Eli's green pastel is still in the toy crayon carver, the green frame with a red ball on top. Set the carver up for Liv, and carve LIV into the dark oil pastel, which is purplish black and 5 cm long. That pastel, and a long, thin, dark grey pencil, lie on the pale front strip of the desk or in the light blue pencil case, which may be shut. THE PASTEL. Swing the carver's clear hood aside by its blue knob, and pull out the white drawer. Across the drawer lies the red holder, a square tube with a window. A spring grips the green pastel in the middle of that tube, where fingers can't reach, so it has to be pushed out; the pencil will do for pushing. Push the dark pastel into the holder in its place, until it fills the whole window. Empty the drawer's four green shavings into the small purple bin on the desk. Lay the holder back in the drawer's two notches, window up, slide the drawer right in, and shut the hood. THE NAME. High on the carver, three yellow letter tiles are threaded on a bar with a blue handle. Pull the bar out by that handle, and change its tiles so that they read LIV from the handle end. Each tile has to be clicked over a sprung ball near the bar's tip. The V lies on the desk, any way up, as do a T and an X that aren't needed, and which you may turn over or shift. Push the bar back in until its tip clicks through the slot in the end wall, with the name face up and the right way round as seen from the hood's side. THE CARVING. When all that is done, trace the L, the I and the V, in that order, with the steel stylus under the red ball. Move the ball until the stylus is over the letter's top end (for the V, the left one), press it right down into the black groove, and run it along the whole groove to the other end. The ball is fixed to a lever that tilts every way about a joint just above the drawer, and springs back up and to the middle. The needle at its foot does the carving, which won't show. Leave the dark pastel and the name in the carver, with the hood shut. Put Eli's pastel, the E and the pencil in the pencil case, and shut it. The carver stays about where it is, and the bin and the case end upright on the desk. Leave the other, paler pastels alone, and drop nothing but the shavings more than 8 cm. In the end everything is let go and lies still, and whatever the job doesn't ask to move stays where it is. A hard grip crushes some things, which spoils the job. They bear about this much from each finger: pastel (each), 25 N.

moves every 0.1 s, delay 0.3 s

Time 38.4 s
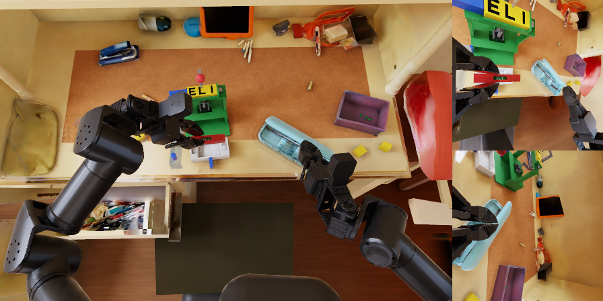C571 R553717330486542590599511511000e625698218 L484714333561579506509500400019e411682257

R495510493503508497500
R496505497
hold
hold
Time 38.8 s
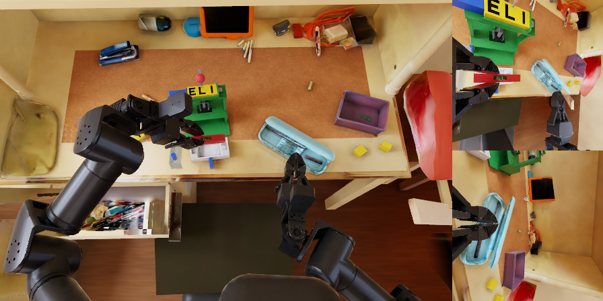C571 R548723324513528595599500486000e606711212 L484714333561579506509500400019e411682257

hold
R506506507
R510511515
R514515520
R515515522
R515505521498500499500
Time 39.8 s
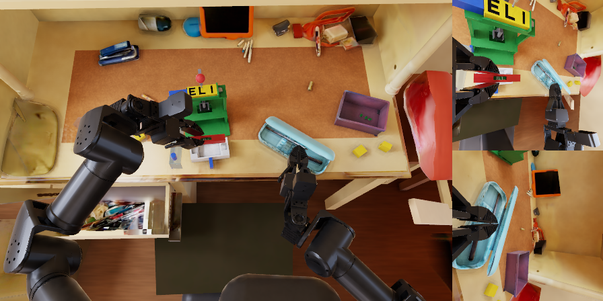C571 R554729333514530594599500485000e606711216 L484714333561579506509500400019e411682257

R517489524491500501500e493501522
R517497523490501502500
R519501524491501502500
R518509522490501502500
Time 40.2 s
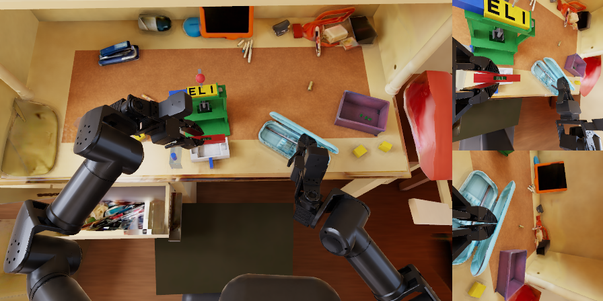C571 R559726342512545589599500486000e605710225 L484714333561579506509500400019e411682257

R516513520489501501500
R513515516490501501500
R511516513491501501500
R506511506495500501500
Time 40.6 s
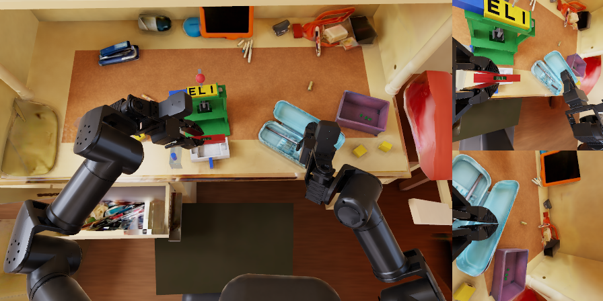C571 R565729350512558581599500486000e603709234 L484714333561579506509500400019e411682257

R503503503
hold
hold
hold
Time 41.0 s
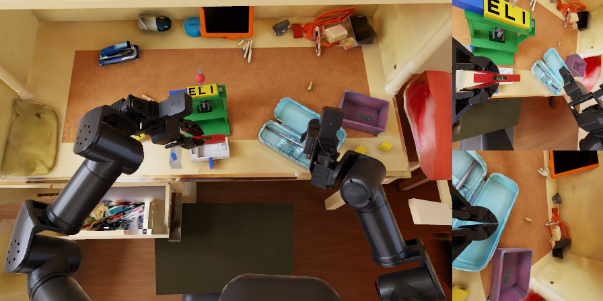C571 R568733354511564576599500485000e602708240 L484714333561579506509500400019e411682257

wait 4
R499490494500500500517
R498479487500500500517
R497480485497492498515
R497488484494485497507
R503493483491477495500
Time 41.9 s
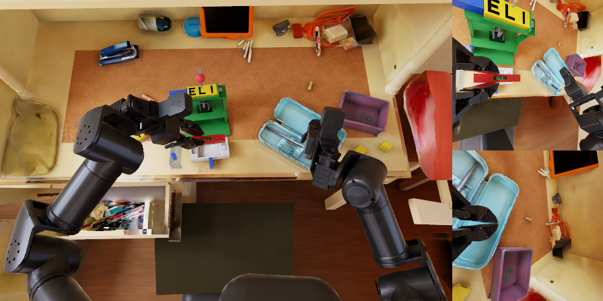C571 R568731352511564576599500485006e603707240 L484714333561579506509500400019e411682257

R503496480489470494500
R507497480488468492500
R506497480487469492500
R504498479487468492500e536446521
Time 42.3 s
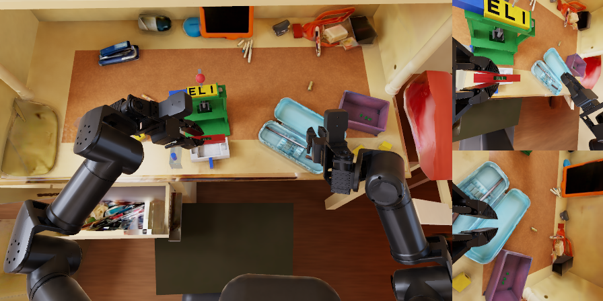C571 R566728344494573569599496513017e611701242 L484714333561579506509500400019e411682257

R504499479488468492500e537437518
R505505476487466491500
R503510473486464491500e523438514
R504514475487468492500e515450511
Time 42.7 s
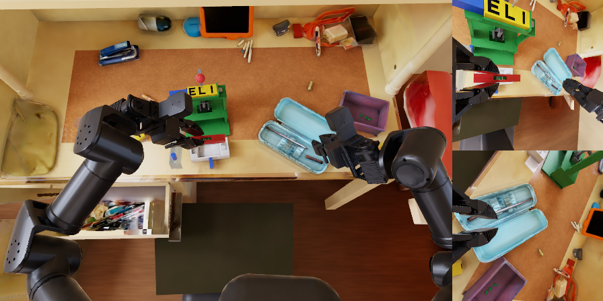C571 R567727335475585547583494556017e625684250 L484714333561579506509500400019e411682257

R507517476488473492500e508463509
R506512484493485495500e503481505
R502505494498496498500
hold
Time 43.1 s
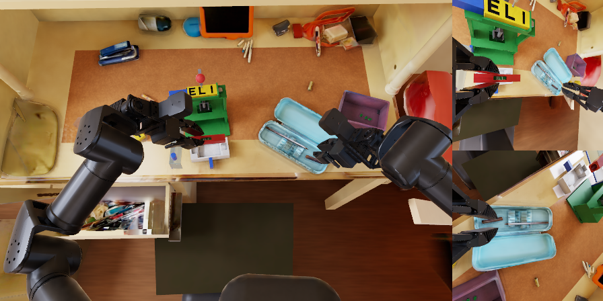C571 R568731327469593519550499587017e633665254 L484714333561579506509500400019e411682257

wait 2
R499507502500497500500
R499514504500495500500
R499518502499496500500
R499517500
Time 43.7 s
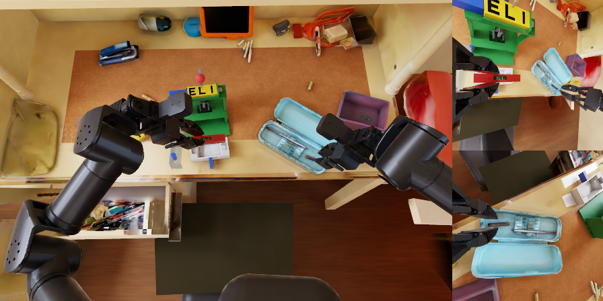C571 R569733326469594516546500589017e634662255 L484714333561579506509500400019e411682257

R499514499
R499512499
R499507500500500500495
R499503500500500500495
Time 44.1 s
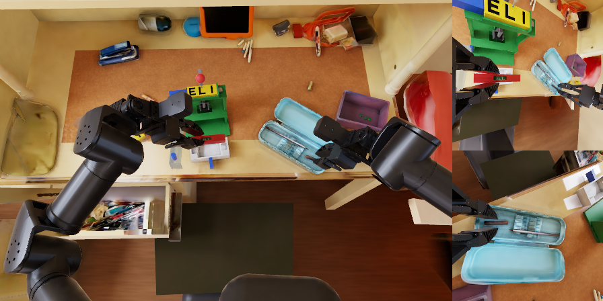C571 R569739327469594514542500591017e633663256 L484714333561579506509500400019e411682257

R499501500500500500493
R499501500500500500494
hold
hold
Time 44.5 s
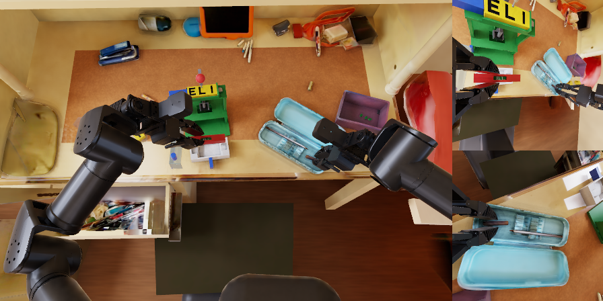C571 R569741326469594514542500591013e633664256 L484714333561579506509500400019e411682257

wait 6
R500489500
R500478500
R492471503501498500500
R486472505501496500500
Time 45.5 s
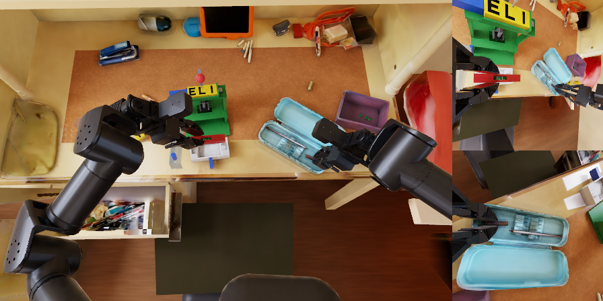C571 R569741326469594514543501590009e632663256 L484714333561579506509500400019e411682257

R465477508501489500500
R451480511501485500500
R440481512500483501500
R439479515501482500500
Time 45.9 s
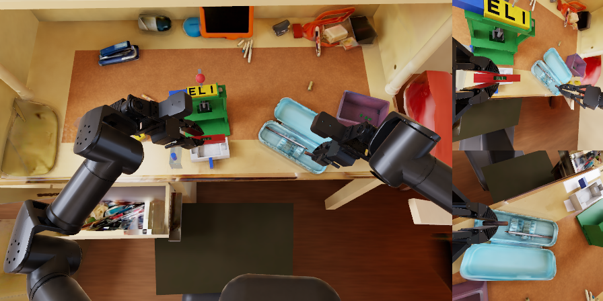C571 R564732327469594513538500592009e630661260 L484714333561579506509500400019e411682257

R437478515501482500500
R437479514501482500500e455492533
R442481514500483500500e455494527
R445483512500485500500
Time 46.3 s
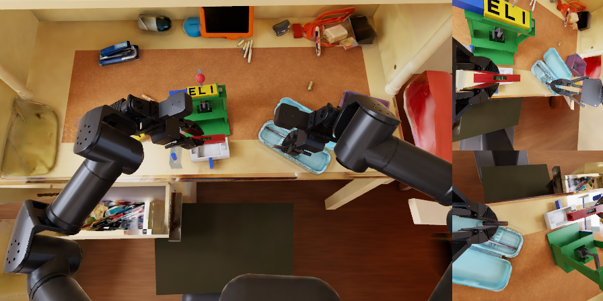C571 R540724331466594505515501599009e617658273 L484714333561579506509500400019e411682257

R460488508501492500500
R471494503501497500500
R488498501
R496498501
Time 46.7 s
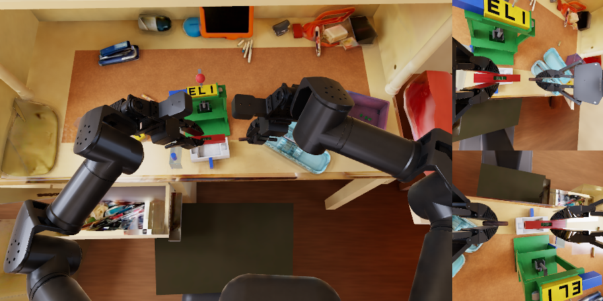C571 R516718335465594497492500600009e600655284 L484714333561579506509500400019e411682257

R502498502
R502498502
R501498502
R501498502
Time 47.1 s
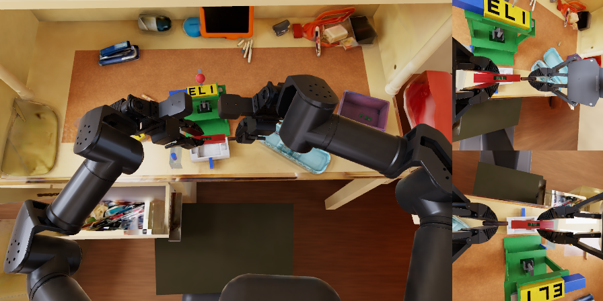C571 R511717335465594497491500600009e594655285 L484714333561579506509500400019e411682257

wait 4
R499500500
R497501499500501500500
R494501499
R490500498
R488500498
R487500498
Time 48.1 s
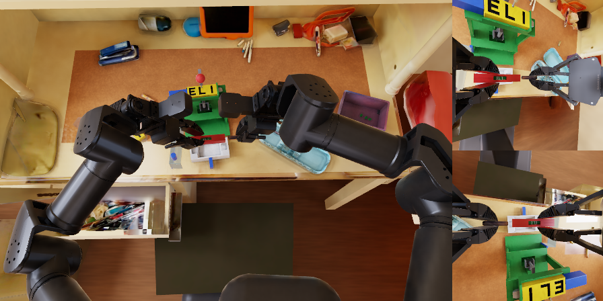C571 R511717336466594498492500600009e594654286 L484714333561579506509500400019e411682257

R487500498
R487500498
R492500499
R496500499
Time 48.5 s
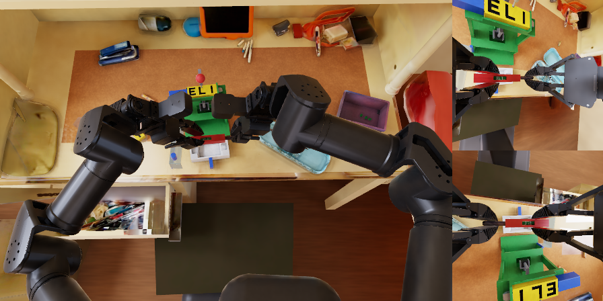C571 R506717335466594498492500600009e591655286 L484714333561579506509500400019e411682257

hold
hold
hold
hold
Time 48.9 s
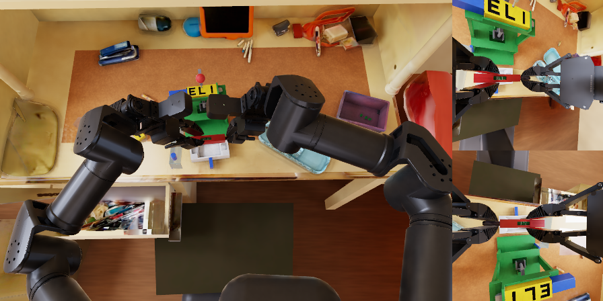C571 R505717335466594497492500600009e589655287 L484714333561579506509500400019e411682257

hold
hold
R498500500
R497500500
R498500500500500500511
R499500500500500500511
R499500500500500500509
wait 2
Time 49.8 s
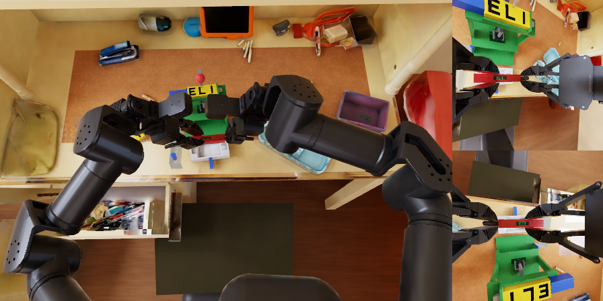C571 R504717335466594497492500600013e588655287 L484714333561579506509500400019e411682257

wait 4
R507492500
R515485501
R528488506502506502500
R536495510504512503500
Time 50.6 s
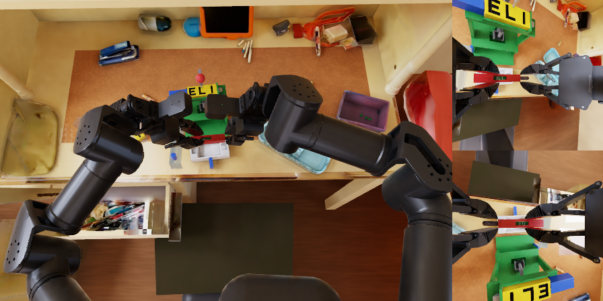C571 R504717335466594497492500600019e589655287 L484714333561579506509500400019e411682256

R541508509505516504496
R538513508506517505500
R544524505506520505500
R549529504507523506500
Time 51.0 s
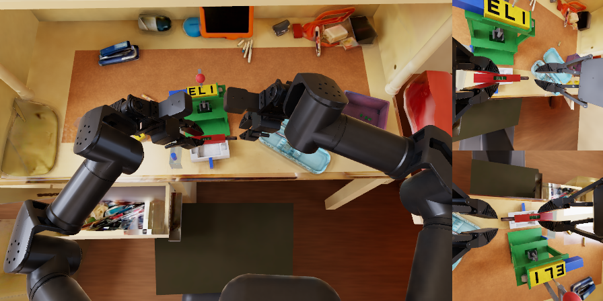C571 R517713339462592508506494600019e600658282 L484714333561579506509500400019e411682257

R551532502507524507500
R549530502507523507500
R537523500504517505500
R527517499502512503500
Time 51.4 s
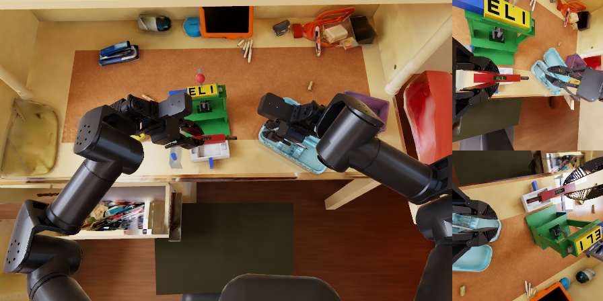C571 R535724343460587531537485591016e612672271 L484714333561579506509500400019e411682257

R513507500502506501500
R506504498
R502500499
R503501500
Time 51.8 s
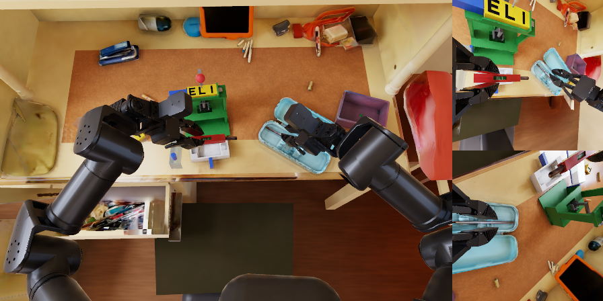C571 R546730344462583542554483583016e618682260 L484714333561579506509500400019e411682257

R503501500
R503501500
R502500500
hold
hold
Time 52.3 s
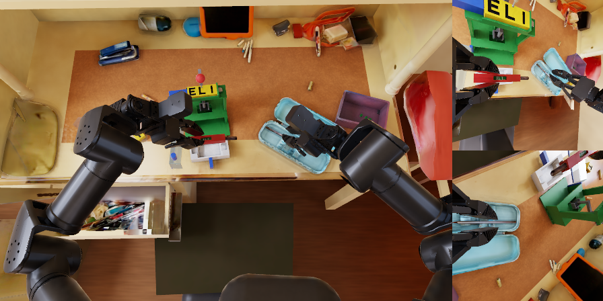C571 R546730343463583542554482582016e618683259 L484714333561579506509500400019e411682257

hold
R501507499
R501513499
R501518498
R501518499
R501515499
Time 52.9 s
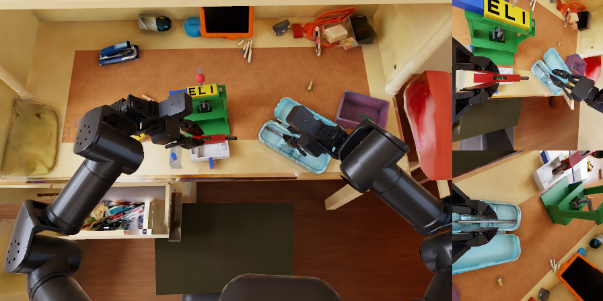C571 R547732343463582543554482582016e619684259 L484714333561579506509500400019e411682257

R500512499
R500506500499500501485
R500503500499500501485
R500501499500500500490
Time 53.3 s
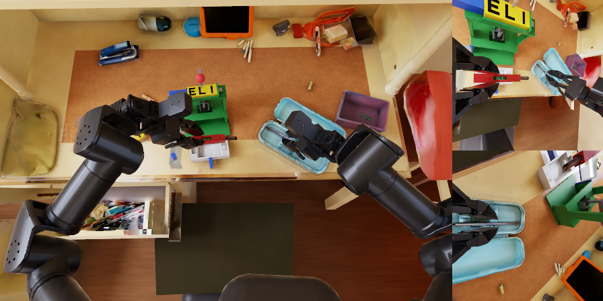C571 R547738343463583542554482582016e619685257 L484714333561579506509500400019e411682257

R500501499500500500495
R500501499500500500495
R500501500500500500495
hold
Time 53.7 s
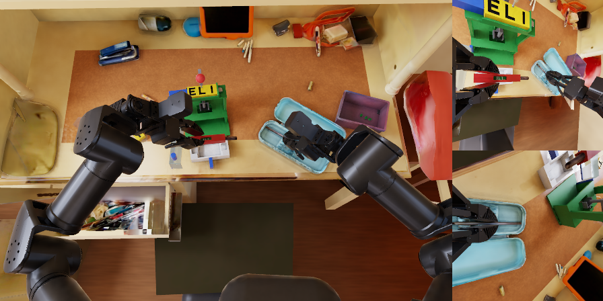C571 R547738343463583542554483582006e619685257 L484714333561579506509500400019e411682257

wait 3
R501489499
R502478498
R499470500500496501495
R495471500499493502495
R488474498497483504495
R480475495496473507495
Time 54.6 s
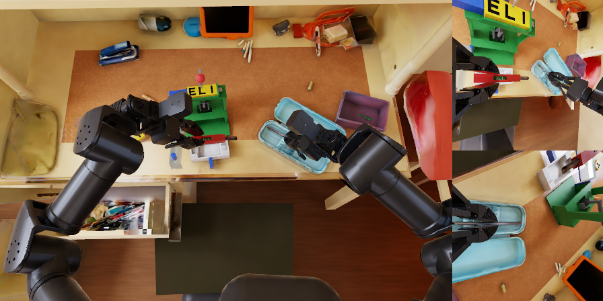C571 R547734342462583541554484583006e620683258 L484714333561579506509500400019e411682257

R482475497495470506495
R480476496494468506495
R481478498496473506495
R484483499496478505495
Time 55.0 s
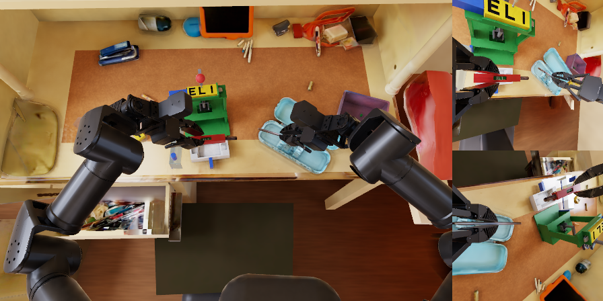C571 R541724339446581522528493596006e623674262 L484714333561579506509500400019e411682257

R481490499498488503495
R478495502500497501495
R485498500
R493497500e495505502
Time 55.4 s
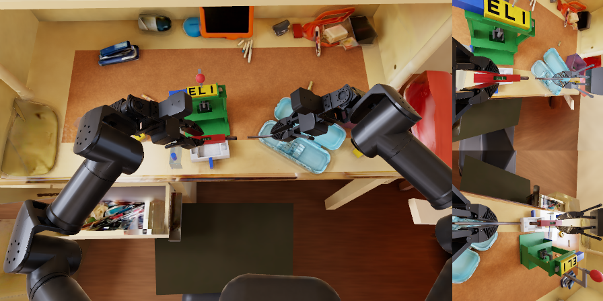C571 R533717337437577495493500600006e619668268 L484714333561579506509500400019e411682257

R499498501e498504500
R497498499
R497497499
R497497499
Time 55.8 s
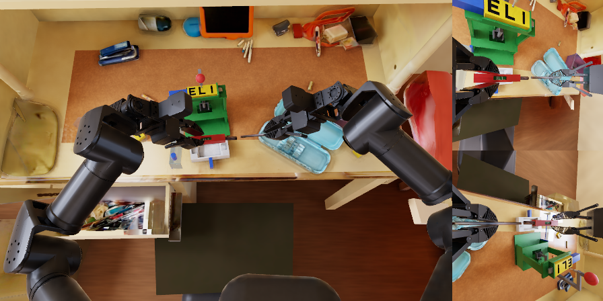C571 R529716338437577494491500600006e616669270 L484714333561579506509500400019e411682257

R499498500
hold
hold
hold
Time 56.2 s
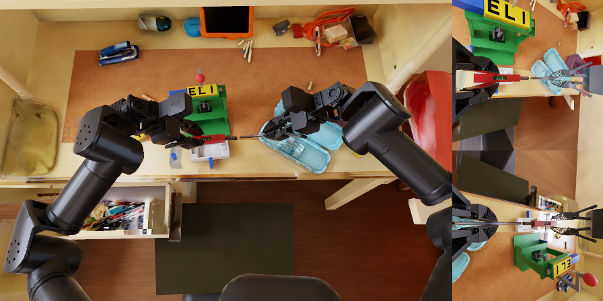C571 R529716337436577494491501600006e616669270 L484714333561579506509500400019e411682257

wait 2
R498503501
R496505501
R493504500
R492503499
R490501499
R489499499
R487498498
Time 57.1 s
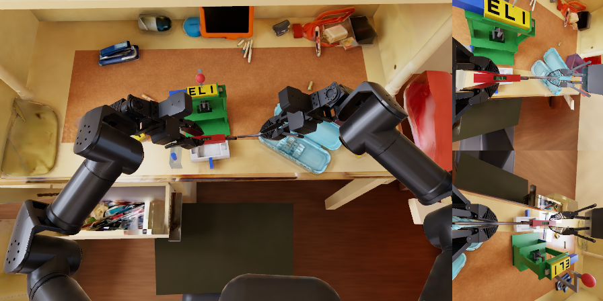C571 R527716337436577494491500600006e615670271 L484714333561579506509500400019e411682257

R485498497
R484499497
R484499498
R484500497
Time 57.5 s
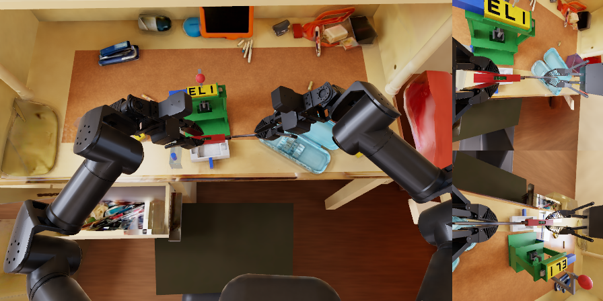C571 R522716337437577495492500600006e612670273 L484714333561579506509500400019e411682256

R485500498
R485500498
R485500498
R491501498
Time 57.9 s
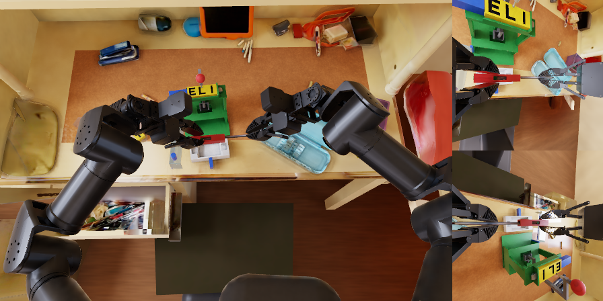C571 R517716337437577495492500600006e609671274 L484714333561579506509500400019e411682256

R497501498
hold
hold
R508501499
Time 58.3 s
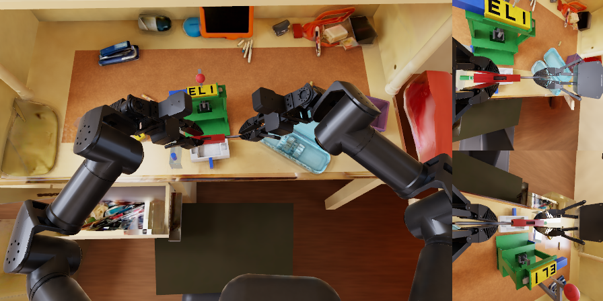C571 R513715336436577494491500600006e607671276 L484714333561579506509500400019e411682256

R516501500
R525501502
R527501502
R533505501499507500495
R536510499499514500495
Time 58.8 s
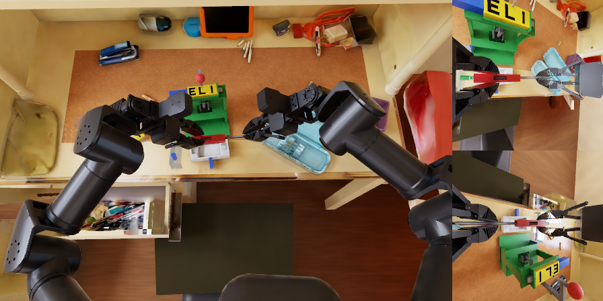C571 R516716336436577494491500600006e609671274 L485714333561579506509500400019e411682257

R547516496500523499495
R554519493500529500495
R557521492500531500495e529521452
R555520492499530499495e520523454
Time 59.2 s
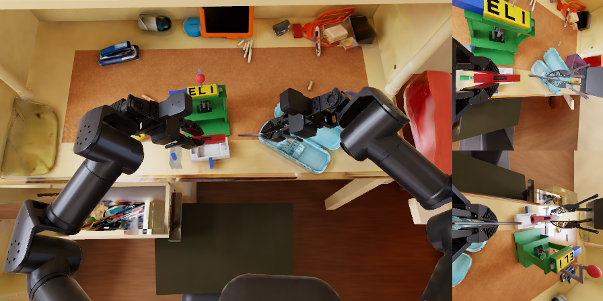C571 R530718337436577504506500600006e618672267 L485714333561579506509500400019e411682257

R540515492499522500495
R529510495500516500495
R514505497500508500495
R505502498
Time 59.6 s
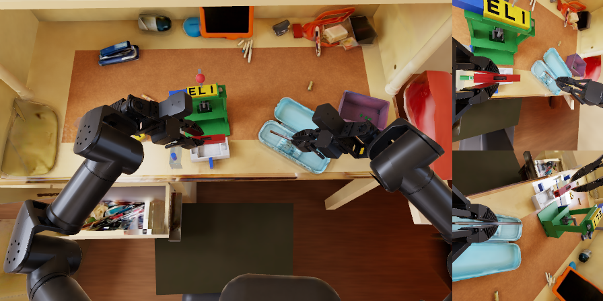C571 R552726336444578529546500589006e629678251 L485714333561579506509500400019e411682257

hold
hold
hold
R501511500
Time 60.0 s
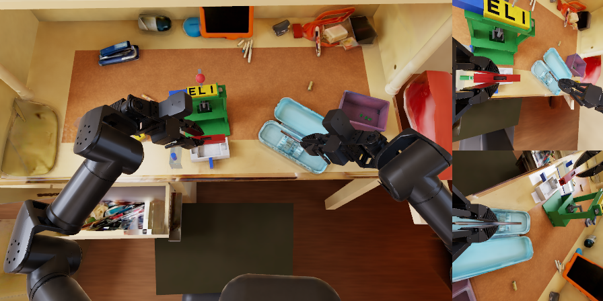C571 R557728335447578535555500584006e630681246 L485714333561579506509500400019e411682257

R501523501
R501529499
R500528499
R500516499500500501514
R500507499499500501511
R500501500500500500509
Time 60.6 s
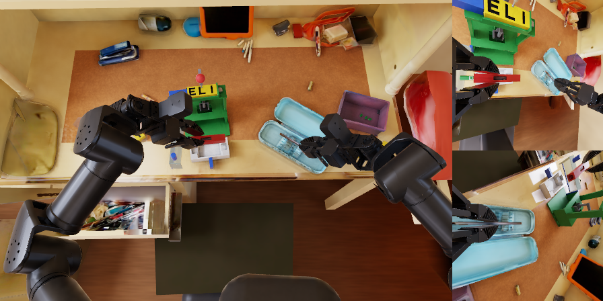C571 R557735335447577535555499584006e630682245 L485714333561579506509500400019e411682257

hold
hold
hold
hold
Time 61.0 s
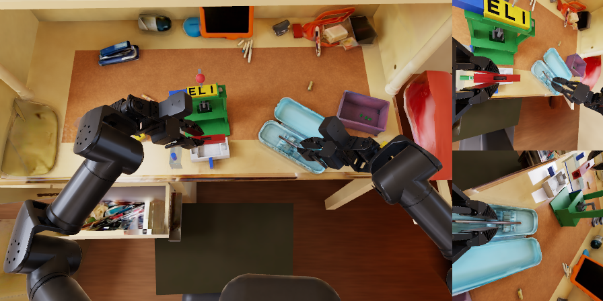C571 R557738335447577535555500584015e630683244 L485714333561579506509500400019e411682257

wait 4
R502488499
R504476497
R496469500501497501517
R486472500501494502517
R465476501501488503513
R447479501501484504505
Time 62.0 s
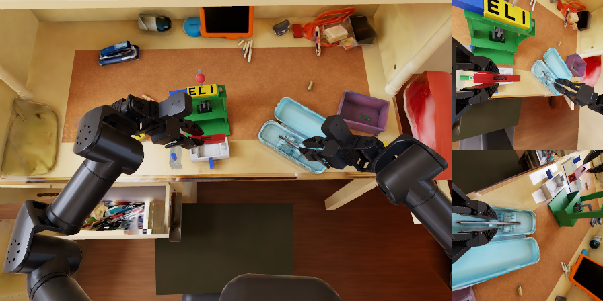C571 R557733334447577534555500584017e630682245 L485714333561579506509500400019e411682257

R436478502501481505500
R434478503502480505500
R433477504502479505500e464502537
R433478502501479505500e459501537
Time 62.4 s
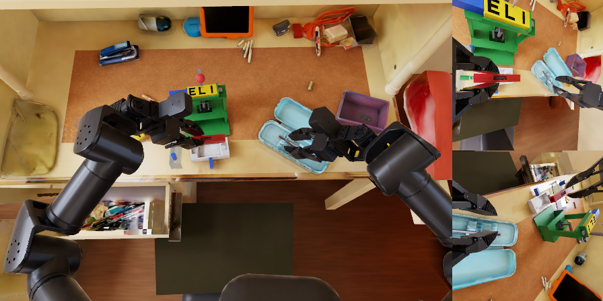C571 R542724334438575525539502592032e626680253 L485714333561579506509500400019e411682257

R434478502501480505500
R438479503502481504500
R454484504501486503500
R468489503501491502500
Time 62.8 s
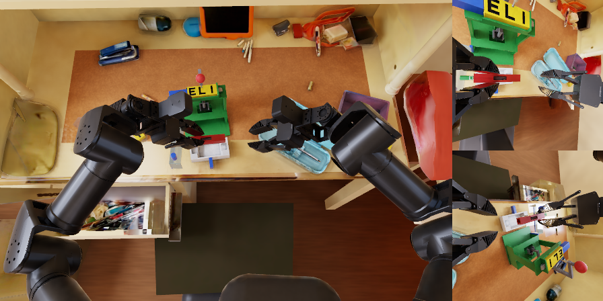C571 R511714334427569503506502600032e610680268 L485714333561579506509500400019e411682257

R486495503500496501500
R495497500
hold
hold
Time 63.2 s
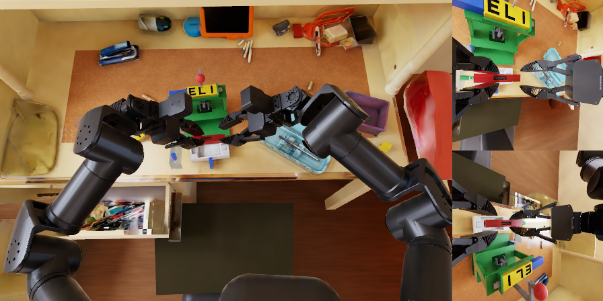C571 R498709334426566494492500600032e600678276 L485714333561579506509500400019e411682257

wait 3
R493506499
R485513499
R482516498
R485515498
